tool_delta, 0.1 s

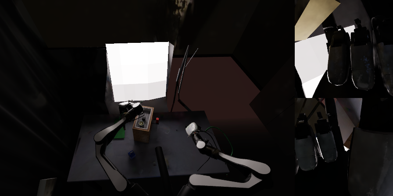R 381 965 500, 34 92 20, 30 9 -95, 64, tips 14 115 76, 16 25 82, 19 75 9, 38 72 0, 53 70 -9. L -143 920 639, 22 97 14, -71 7 70, 34, tips 28 -103 70, 29 -44 73, 21 -77 4, 37 -74 -6, 52 -73 -17. Camera 1165, 1 74 67, 100 -1 0

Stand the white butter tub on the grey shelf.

R500500500500500500497t500500500i500500500l500500500 L430463511500500520466t500500500
